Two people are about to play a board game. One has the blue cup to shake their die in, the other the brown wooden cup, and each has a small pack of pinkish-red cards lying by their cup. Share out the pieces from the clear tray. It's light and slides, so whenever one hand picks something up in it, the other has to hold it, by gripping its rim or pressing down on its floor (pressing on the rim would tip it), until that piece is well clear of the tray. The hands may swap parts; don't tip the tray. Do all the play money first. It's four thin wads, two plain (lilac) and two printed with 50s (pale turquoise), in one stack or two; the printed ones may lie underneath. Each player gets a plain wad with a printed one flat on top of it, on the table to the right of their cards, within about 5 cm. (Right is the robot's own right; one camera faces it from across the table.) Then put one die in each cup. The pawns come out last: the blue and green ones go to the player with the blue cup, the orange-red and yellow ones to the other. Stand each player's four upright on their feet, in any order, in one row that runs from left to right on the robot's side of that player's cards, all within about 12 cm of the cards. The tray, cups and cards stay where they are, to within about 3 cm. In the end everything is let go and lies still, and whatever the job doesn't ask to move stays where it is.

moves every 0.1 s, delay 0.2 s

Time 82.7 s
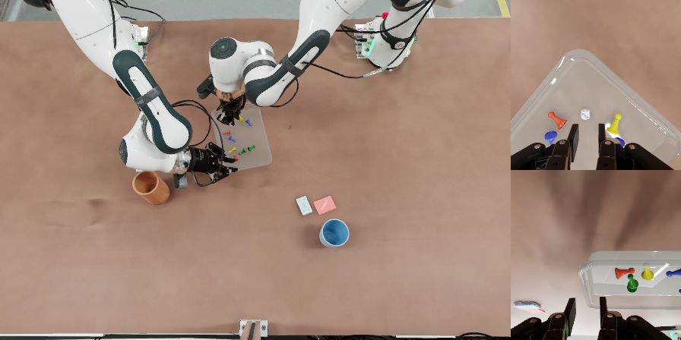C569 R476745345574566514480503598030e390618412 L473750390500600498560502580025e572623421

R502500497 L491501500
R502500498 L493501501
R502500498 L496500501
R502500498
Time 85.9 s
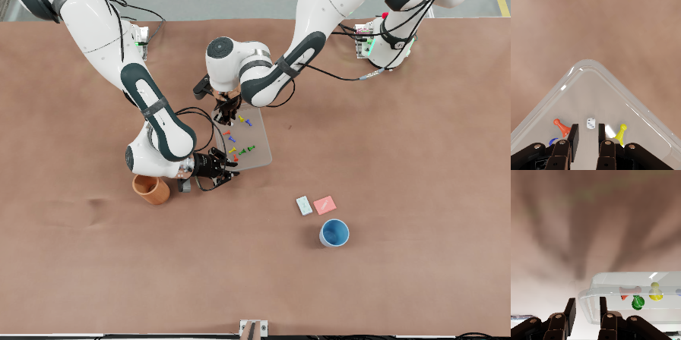C569 R477752345573566515480501598030e392624408 L470751390499600498557503582025e571625421

R499501501
R499501501
R499501501
hold
R499501501501500501470
R499500501501500501470
R500500500501500500471
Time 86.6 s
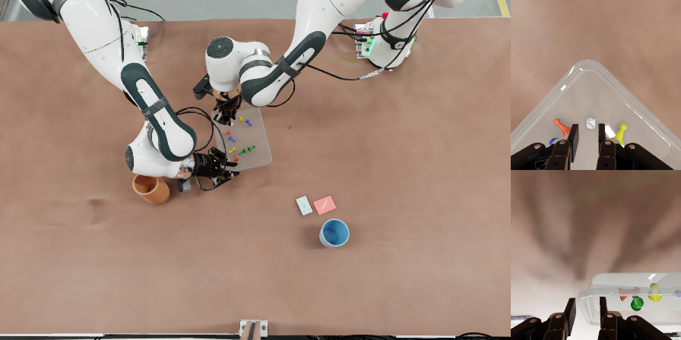C569 R477752345573567515479501598030e392624408 L470750390499600498557503582025e571625421

R500500500501500500486
hold
hold
hold
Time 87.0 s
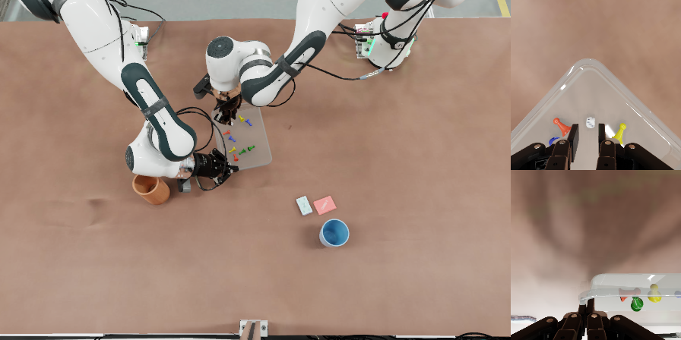C569 R477753345573567516478501598004e392624408 L471750391499600498557503582025e571624421

hold
hold
hold
hold
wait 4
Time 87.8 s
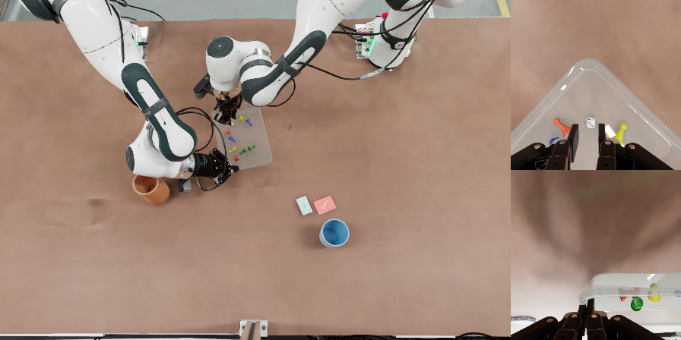C569 R477753345573567516478500598004e392624408 L471750391499600498557503582025e571624421

L500504500
L500509500500500499500
L501513500501499499500
L500518500
L498519501502499499500
L496521501
L494518501
